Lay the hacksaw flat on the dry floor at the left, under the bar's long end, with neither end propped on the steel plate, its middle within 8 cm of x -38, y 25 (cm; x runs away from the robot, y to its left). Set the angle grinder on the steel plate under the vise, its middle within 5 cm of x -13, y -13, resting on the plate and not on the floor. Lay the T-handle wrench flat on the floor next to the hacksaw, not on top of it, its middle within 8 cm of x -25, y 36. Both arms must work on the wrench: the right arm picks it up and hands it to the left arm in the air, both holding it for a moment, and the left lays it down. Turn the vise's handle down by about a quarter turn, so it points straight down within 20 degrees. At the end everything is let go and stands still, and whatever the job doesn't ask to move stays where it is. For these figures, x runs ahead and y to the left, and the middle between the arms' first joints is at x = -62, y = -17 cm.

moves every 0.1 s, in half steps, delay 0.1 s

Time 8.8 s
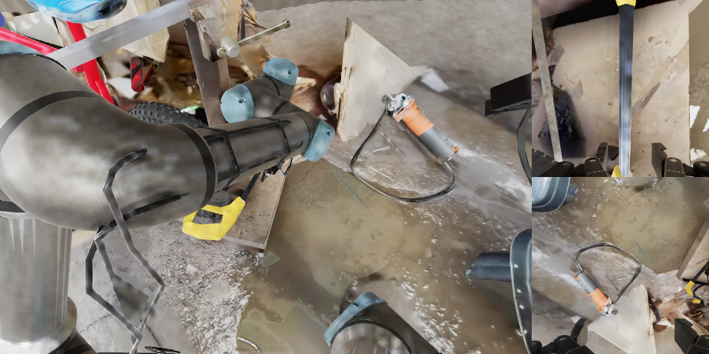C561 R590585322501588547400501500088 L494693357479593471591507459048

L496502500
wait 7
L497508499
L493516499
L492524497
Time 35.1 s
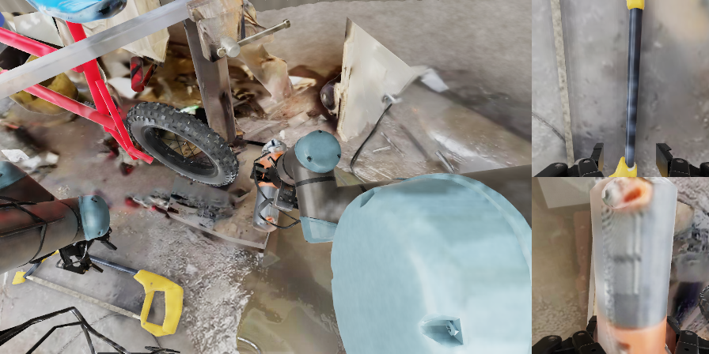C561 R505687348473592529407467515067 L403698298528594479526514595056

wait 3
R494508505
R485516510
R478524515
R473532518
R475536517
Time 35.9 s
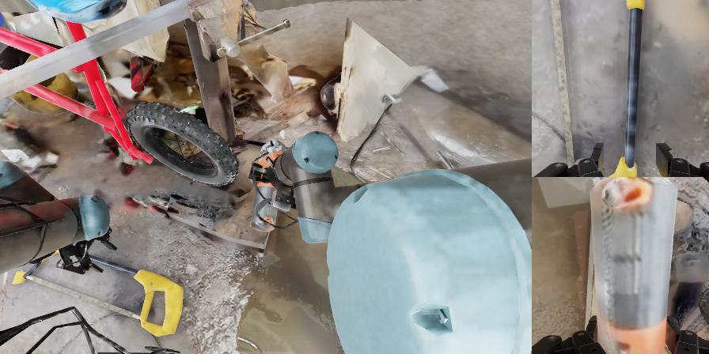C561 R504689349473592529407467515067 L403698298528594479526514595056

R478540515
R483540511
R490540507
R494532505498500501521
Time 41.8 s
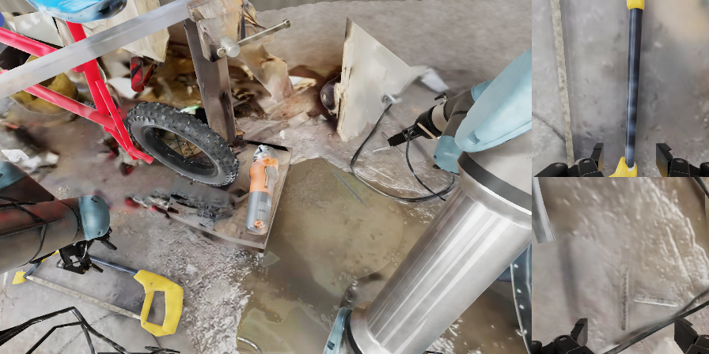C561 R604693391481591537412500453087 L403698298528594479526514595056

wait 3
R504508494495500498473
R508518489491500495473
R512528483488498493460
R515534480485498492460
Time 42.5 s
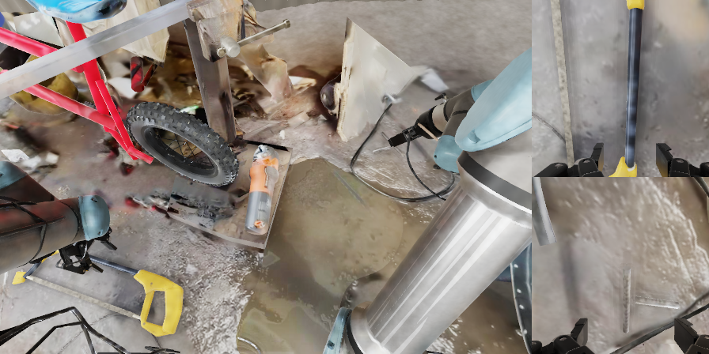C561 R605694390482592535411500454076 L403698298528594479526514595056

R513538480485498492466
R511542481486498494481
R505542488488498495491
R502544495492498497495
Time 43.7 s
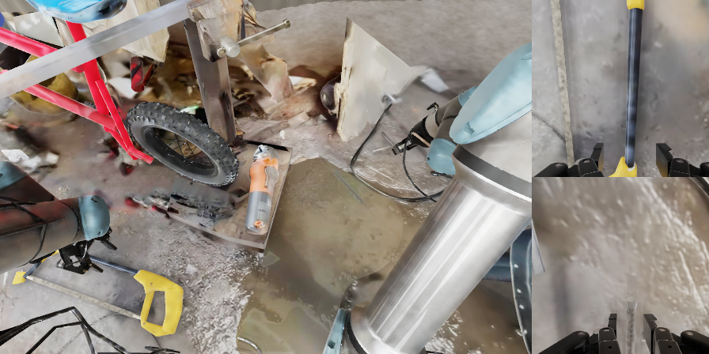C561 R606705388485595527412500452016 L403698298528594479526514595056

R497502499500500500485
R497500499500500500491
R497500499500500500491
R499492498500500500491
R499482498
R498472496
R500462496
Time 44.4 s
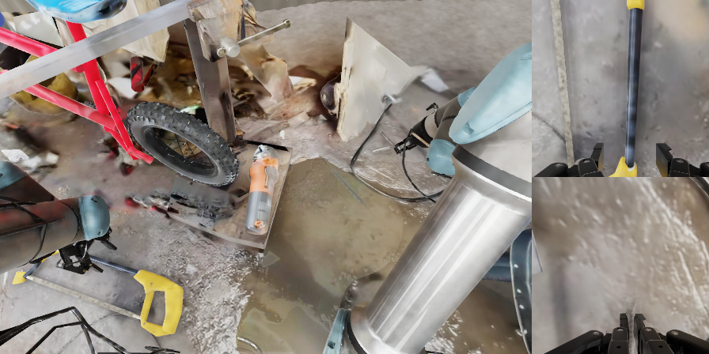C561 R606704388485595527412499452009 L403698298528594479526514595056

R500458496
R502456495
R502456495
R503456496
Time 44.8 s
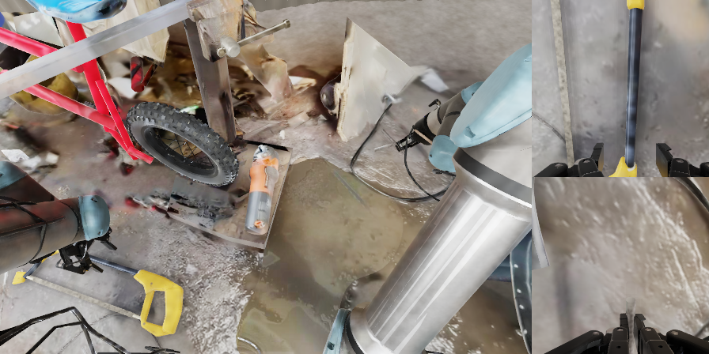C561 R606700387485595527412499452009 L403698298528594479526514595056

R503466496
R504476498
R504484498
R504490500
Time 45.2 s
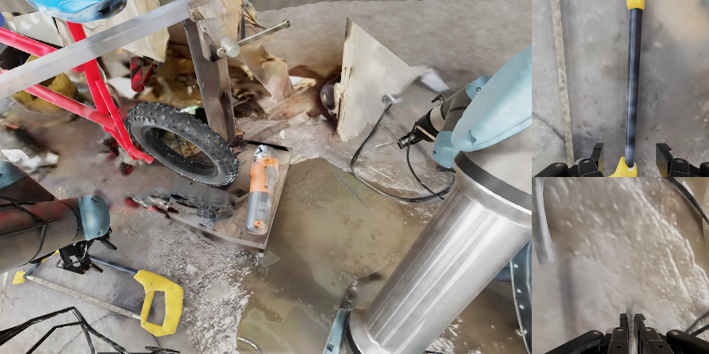C561 R606696387485595527412499452009 L403698298528594479526514595056

R504492500
R503494501
R503496501
hold
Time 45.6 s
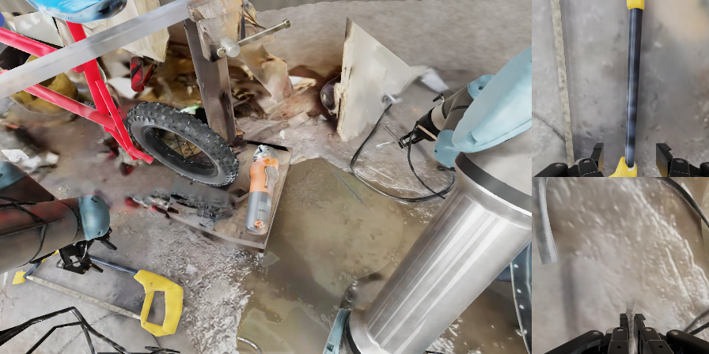C561 R606695386485595527412500452009 L403698298528594479526514595056

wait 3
R483494497
R438474488497498504491
R369444468497496508491
R287412437494494514491
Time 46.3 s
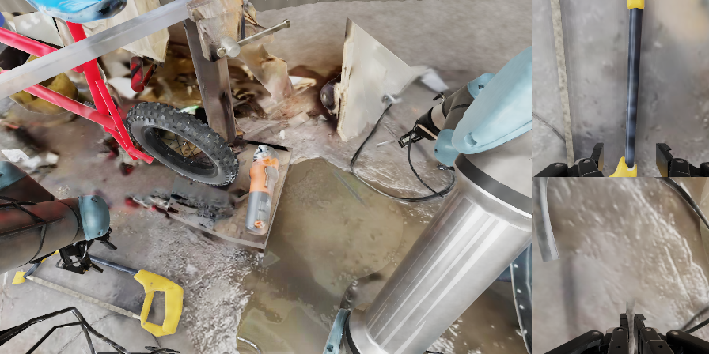C561 R603693386484595527412499452009 L403698298528594479526514595056

R311422441494494514491
R256402405491492518491
R313426422494494514491
R260410377489492519491
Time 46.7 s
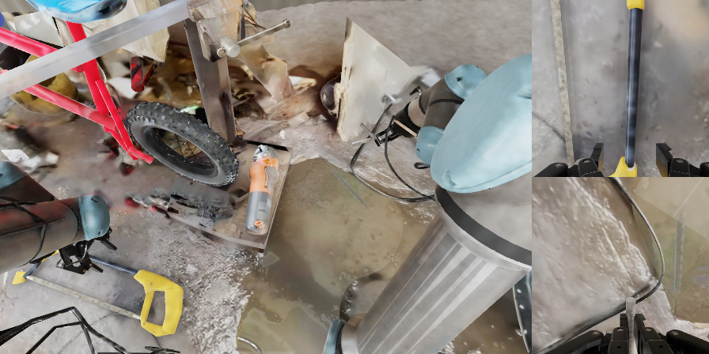C561 R577682378478594524414492450009 L403698298528594479526514595056

R314432397491494513491
R261416343486492518491
R315438372489494514491
R270428312485492519491
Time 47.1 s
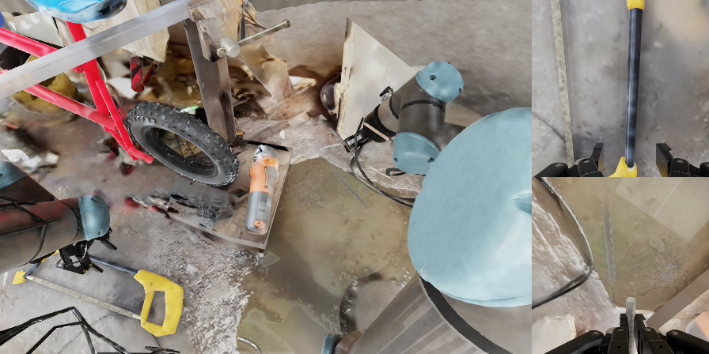C561 R552672364471594520416485448009 L403698298528594479526514595056

R325448347486494513491
R291442286481492516491
R343458329486494511491
R323456275480492514491
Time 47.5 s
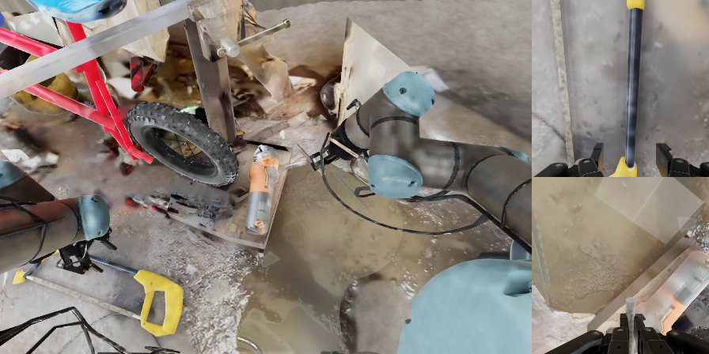C561 R528665343464593513419476447009 L403698298528594479526514595056

R369470323486494511491
R357472276481492511491
R397482325485494510491
R392486292482492509491
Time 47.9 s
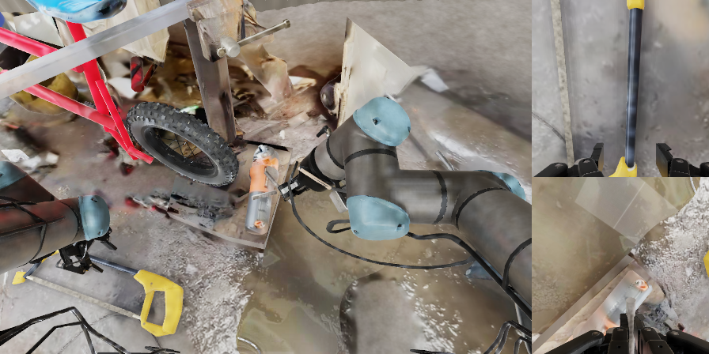C561 R511661320460591506422469446009 L403698298528594479526514595056

R402494281480492510491
R412498283479492508491
R433502317483494506491
R457504372488496503491
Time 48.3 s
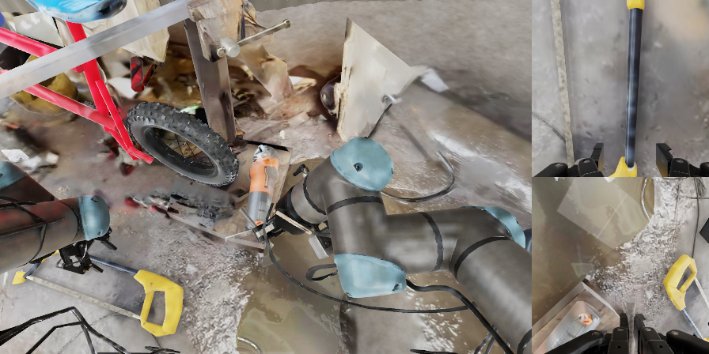C561 R500659296456590498425462446009 L403698298528594479526514595056

R477504420492498502491
R488504457
R494504478
R497504488
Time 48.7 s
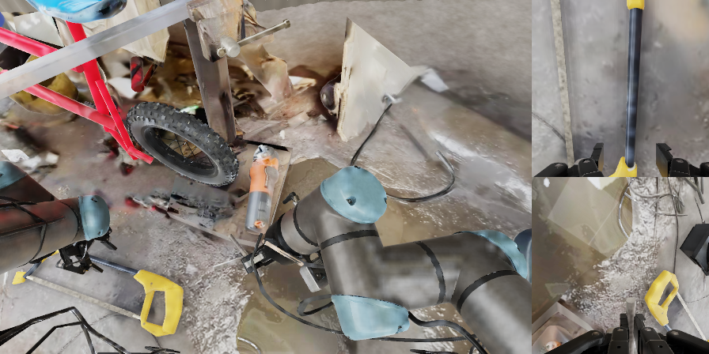C561 R497659287455589495425460447009 L403698298528594479526514595056

R498504492
R499504494
R500502496
hold
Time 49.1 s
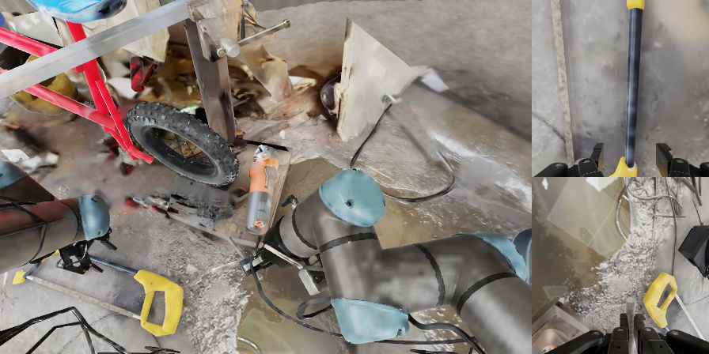C561 R496660286455589494425460447009 L403698298528594479526514595056

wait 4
L506496504502506499500
L522484514506518499500
L548464526514538497500
L579440539523564498500
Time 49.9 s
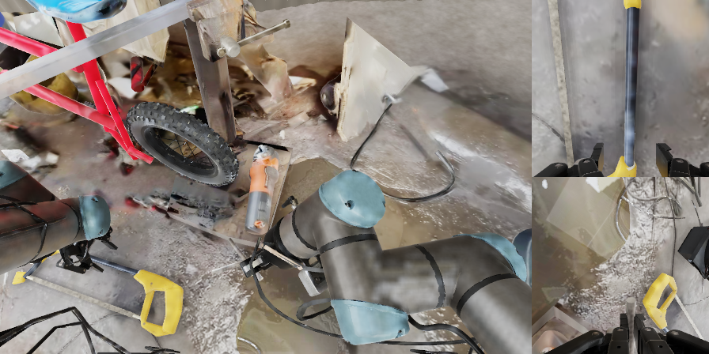C561 R496660285455589494425460447009 L404697300527594479530512594056

L614416547531588496500
L648396548539612494500
L680378541547634492500
L704366525553650490500
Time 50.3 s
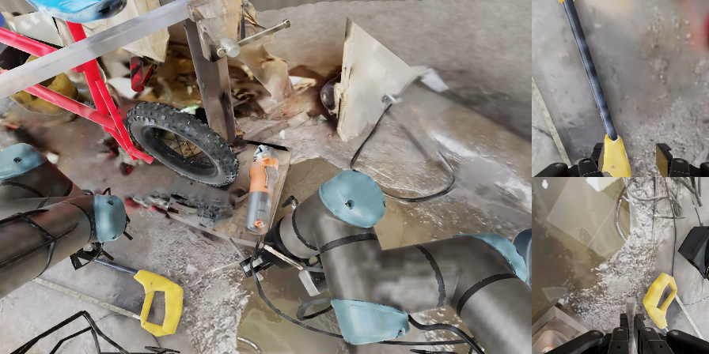C561 R497660286455589494425460447009 L418687306521596483564500577056

L721360501556664486500
L672392492544628490500
L675392470545632487500
L673394449544636485500
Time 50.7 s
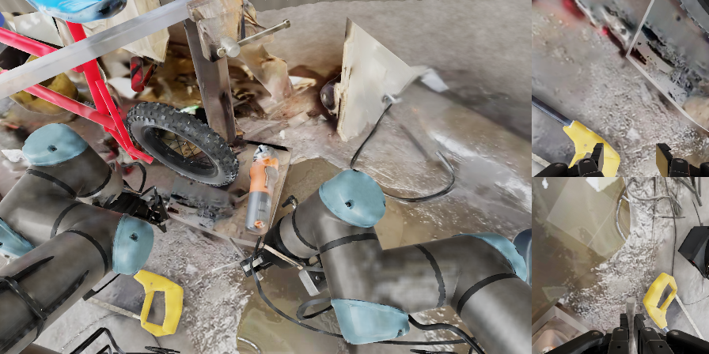C561 R497660286455589494425460447009 L442671307518598492596484525056

L679388428549648483500
L676388410551654482500
L661394397550652480500
L639406392546642480500
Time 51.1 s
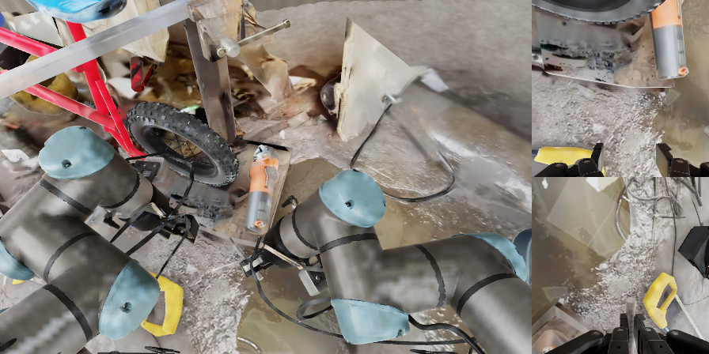C561 R497660286455589494425460447009 L464658299523597500590479462056

L613422398540624483500
L586440411532602484500
L558458432525574488500
L536474456516548492500
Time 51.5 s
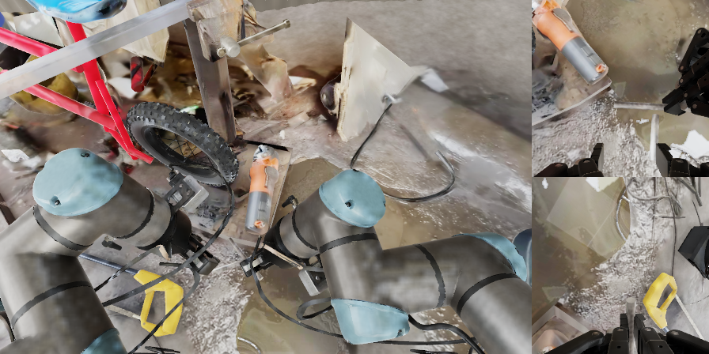C561 R497660286455589494425460447009 L477649287530595502559483421056

L518486473509528496500
L509494487504514498500
L504498494502506499500
L501500497
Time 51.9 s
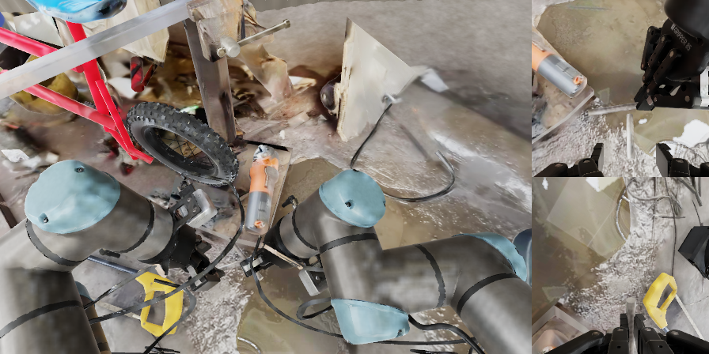C561 R497660286455589494425460447009 L479647284532595502549485414056

L501500497
hold
hold
hold
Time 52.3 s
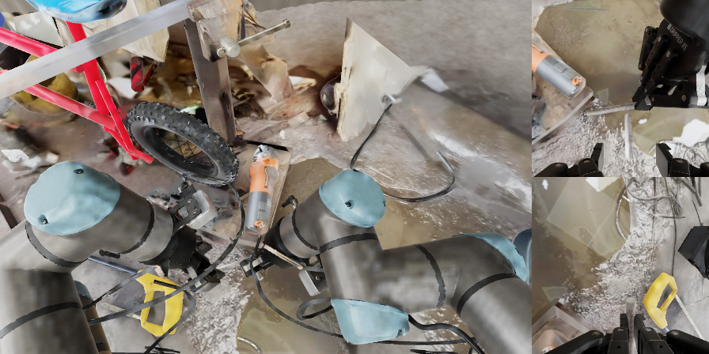C561 R497660286455589494425460447009 L479647284533594502549485414056

hold
hold
L503510501500500500480
L506520499500500500480
L509528500500500500480
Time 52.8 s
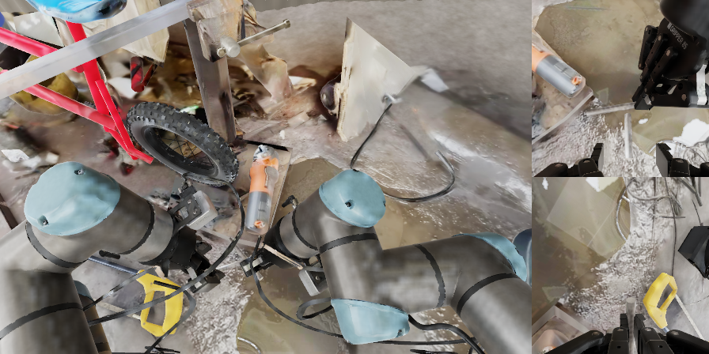C561 R497660286455589494425460447009 L479647284533595502549485414056

L511534499
L513536500500500500491
L513538500
L513536500
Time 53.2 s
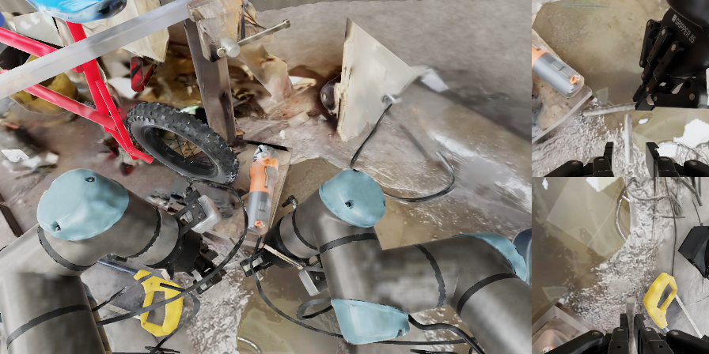C561 R497660286455589494425460447009 L481652284532595502549485414035

L513536500
L512528501500500500464
L507522501500500500464
L505514502500500500464
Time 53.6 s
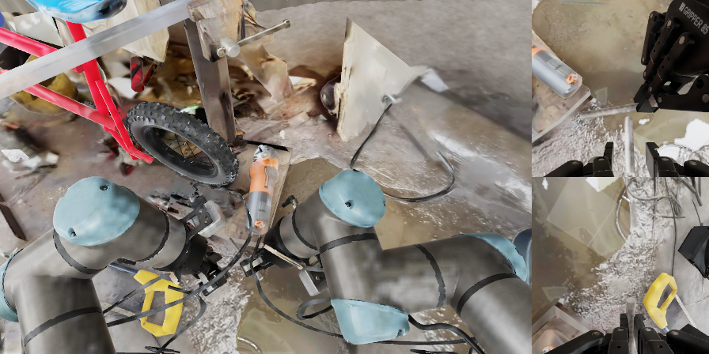C561 R497660286455589494425460447009 L482655284532595502549485414035

L503508501
L503504501500500500475
L502502499500500500490
L502500499500500500490
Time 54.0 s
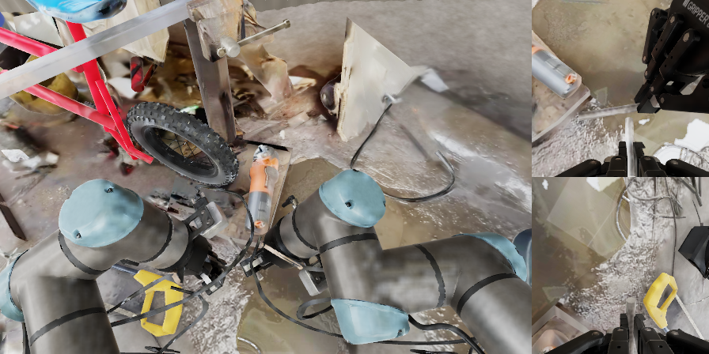C561 R497660286456589495425460447009 L482656284532595502549485414010

L500500500500500500490
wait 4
R498500501501500502527
R500498500501500502527
R500498500501500502527
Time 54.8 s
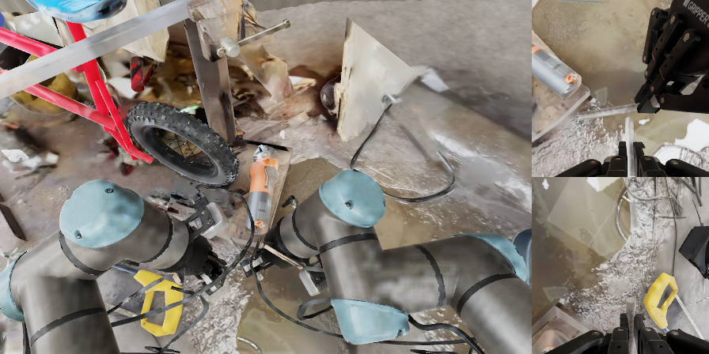C561 R497660286456589495425460447009 L482656284532595502549485414010

R501498502500500500527
R505492502500500500519
R507486501
R510482502
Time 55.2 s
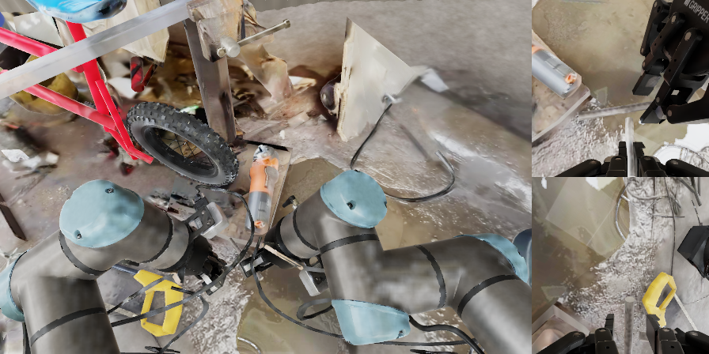C561 R497659286455589494426459447036 L482656284532595502549485414010

R511476504
R510476502
R508476503
R508478503
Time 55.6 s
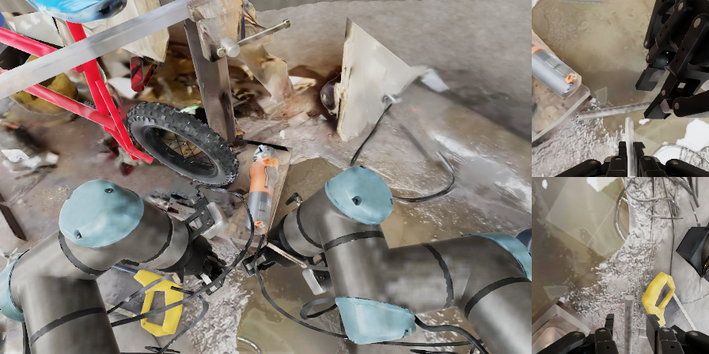C561 R498657286455589494426459447036 L482656284532595502549485414010

R510474502 L496492500
R511468504 L489486501
R512464503 L485478501
R515460504 L480474501
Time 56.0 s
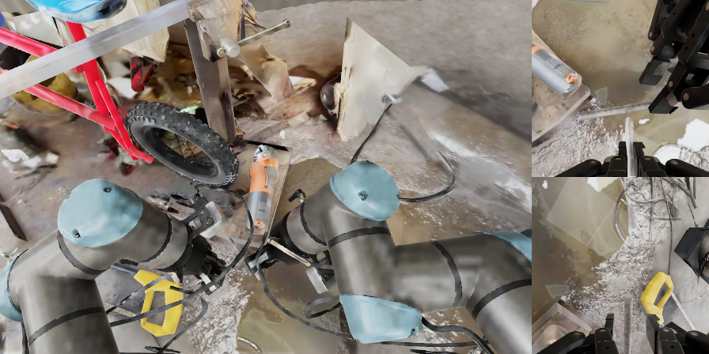C561 R499654286455589494426459447036 L482656284532595502549485414010

R511470504 L485480501
R508478503 L488486499
R505486502 L493492499
R503492501 L497494499
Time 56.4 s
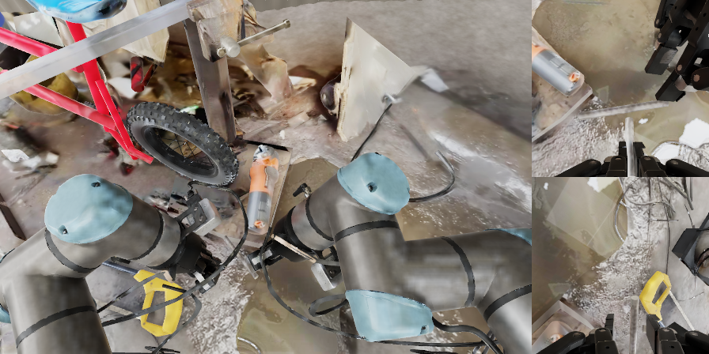C561 R500650286455589494426459447036 L480653284532595502549485414010

R501496502
hold
hold
hold
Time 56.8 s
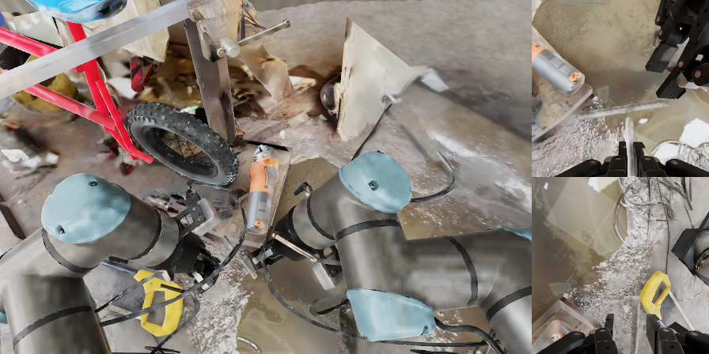C561 R500650286455589495426459447036 L480653284532595502549485414010

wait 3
L500502504
L499504516501496497490
L497506535500492496490
L492512557502488495490
L485518583503482492490
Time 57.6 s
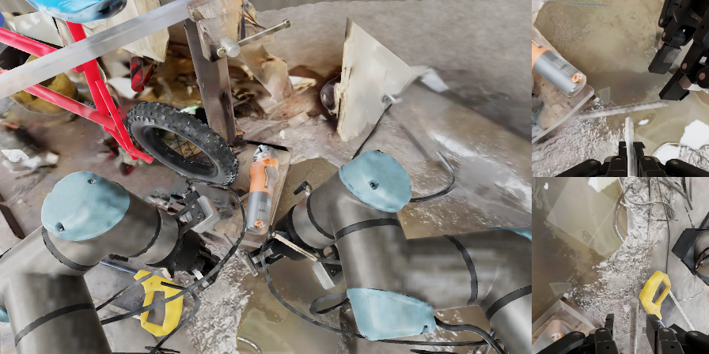C561 R500650286455589495426459447036 L480653286533594503551485415010

L473524609504476489490
L456534633505472488490
L432544653509468487490
L404556669511464486490
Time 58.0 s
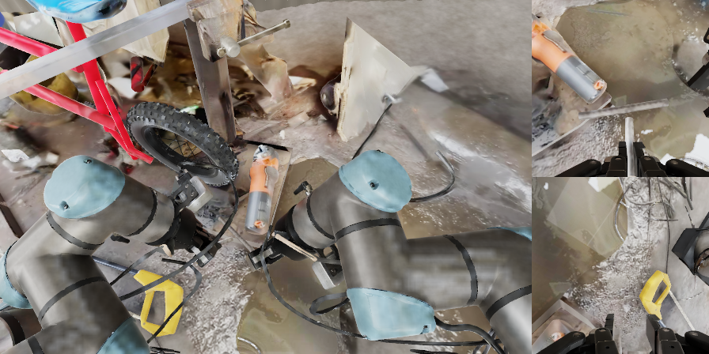C561 R500650286455589495426459447036 L476656299537593508558484420010

L370568677514460484490
L335580676517458485490
L360566633514466489490
L333574624515466490490
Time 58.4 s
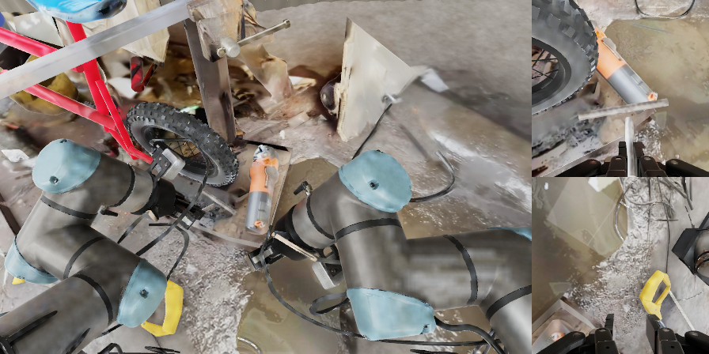C561 R500650286455589495426459447036 L461664320540589519570484430010

L308584607518464491490
L269598597522460494490
L310580571518468496490
L288588550521466497490
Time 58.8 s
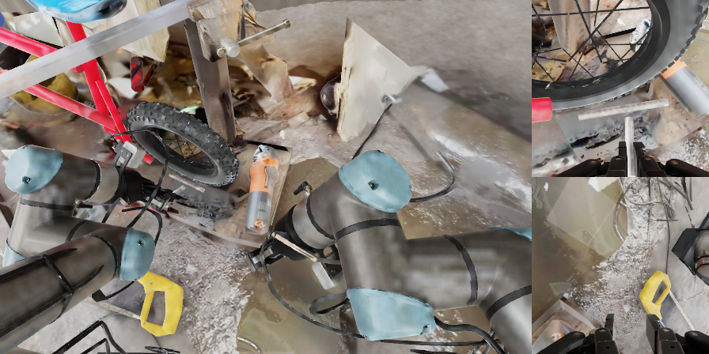C561 R500650286455589495426459447036 L439674333539586532579486440010

L274594525521464498490
L255604504522462500490
L303584494518470500490
L302586472519470502490
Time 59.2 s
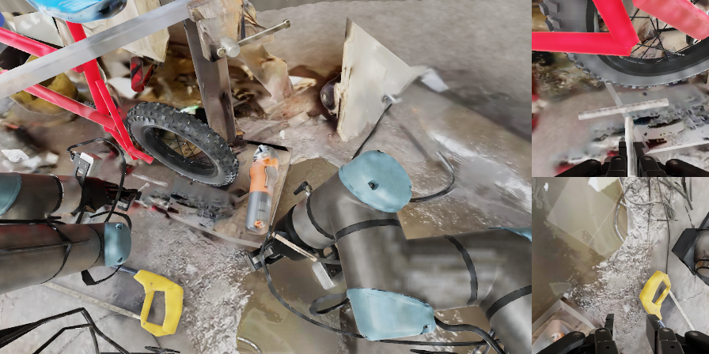C561 R500650286455589495426459447036 L412685337534583544587490451010

L308586453520470504490
L309586437519470506490
L319584426519470506490
L342576422517472507490
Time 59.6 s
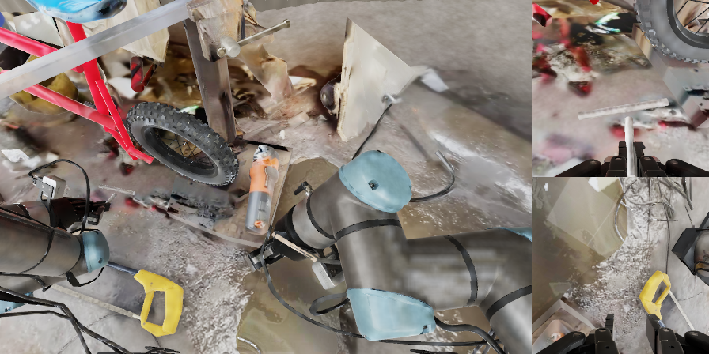C561 R500650286455589495426459447036 L390695332527579554592495461010

L373564426514478506490
L409546442509484505490
L443530461506490504490
L468518476504494503490
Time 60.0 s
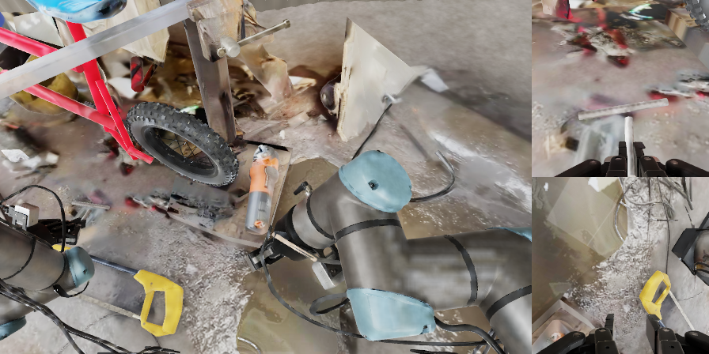C561 R500650286455589495426459447036 L376701324520577560595499469010

L485510487
L492506493
L497502495
L498502496
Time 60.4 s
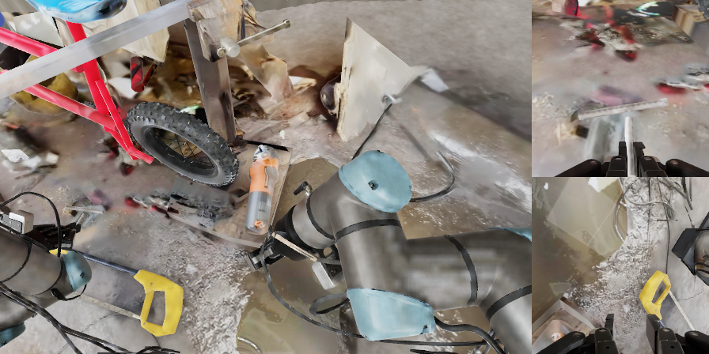C561 R500650286455589495426459447036 L373703322519577562596500471010

hold
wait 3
L503510501
L501520502
L501530502
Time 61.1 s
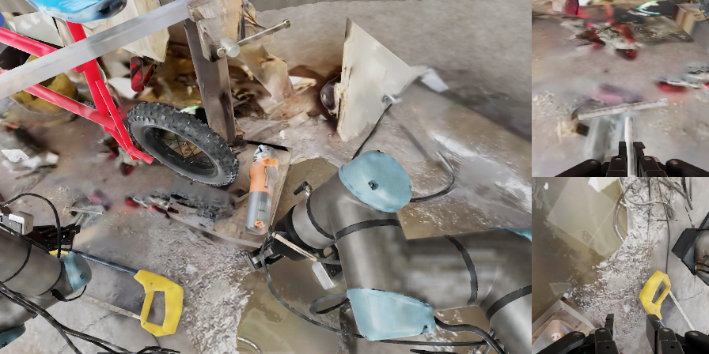C561 R500650286455589495426459447036 L373704322518577562596500471010

L501534502
L501534502
L501534502
L499526503500500500530
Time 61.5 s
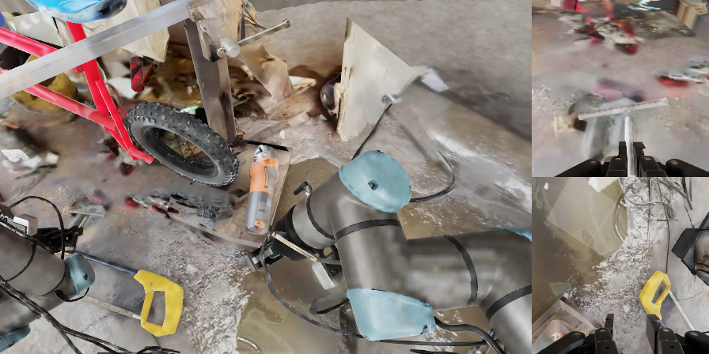C561 R500650286455589495426459447036 L373708322518577562596500471010

L499518503500500500530
L499510503500500500530
L499506503500500500530
L500492500500500500523
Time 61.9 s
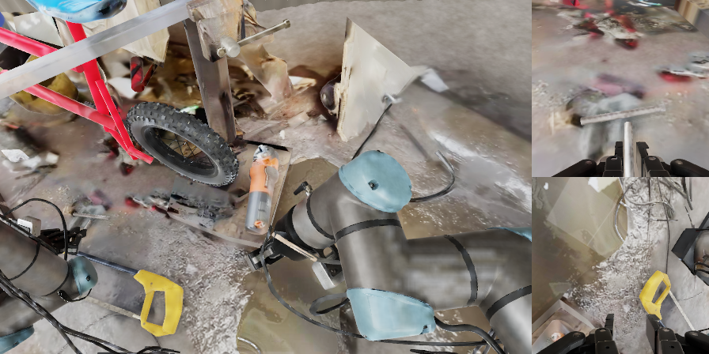C561 R500650286455589495426459447036 L373710322518577562596500471032

L498482496500500500508
L497470495
L497462490
L497460488
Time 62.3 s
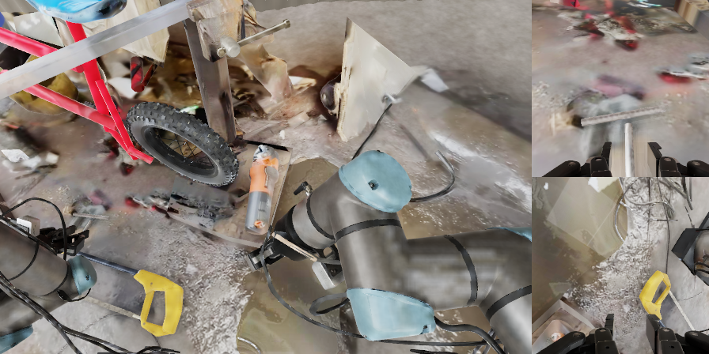C561 R500650286455589495426459447036 L373708322519577562596500471040

L496458487
L495458485
L496458482
L496458482
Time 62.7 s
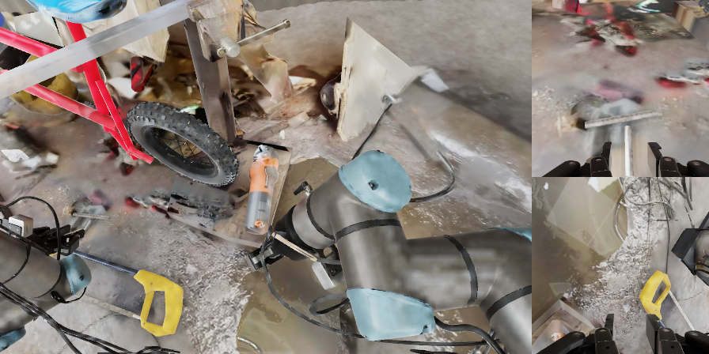C561 R500650286455589495426459447036 L372703320519577562596500471040

L496460482
L496468487
L497478490
L499486494
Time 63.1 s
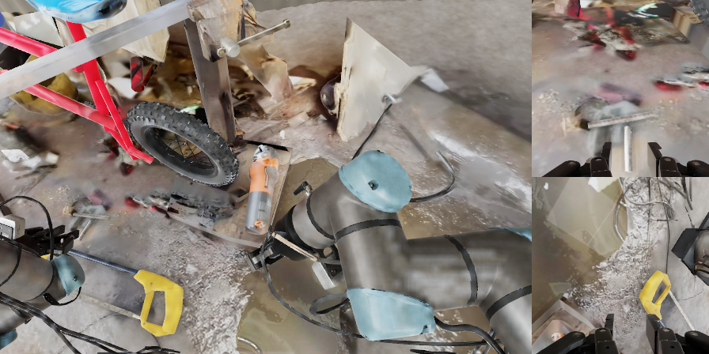C561 R500650286455589495426459447036 L372699318519577562596500471040

L500492496
L501496497
hold
hold
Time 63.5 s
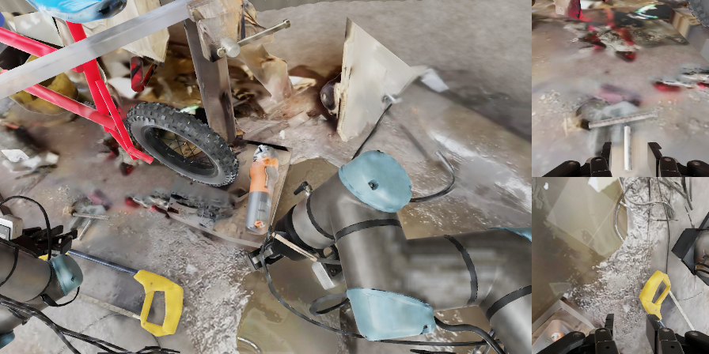C561 R500650286455589495426459447036 L372699318519577562596500471040

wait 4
R501492515504500498500
R500468560515504499500
R499432625530508501500
R499386699547514501500
R500398678541512502500
